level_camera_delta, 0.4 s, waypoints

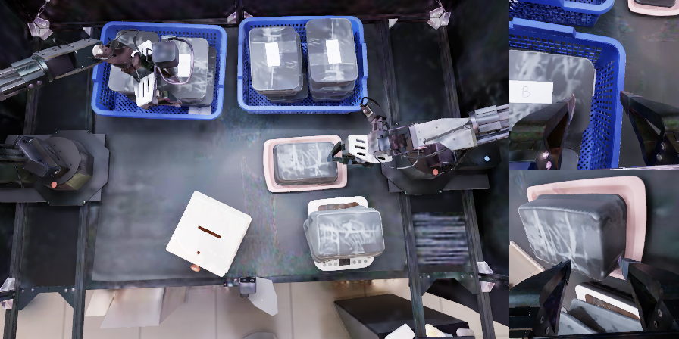R 220 880 206, -55 84 -1, 84 55 0, 54. L -185 803 357, 57 82 -2, 10 -10 -99, 54. Camera 952, 1 98 20, 100 -1 0

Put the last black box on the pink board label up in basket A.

R500500500500500500499 L608526431551580503499
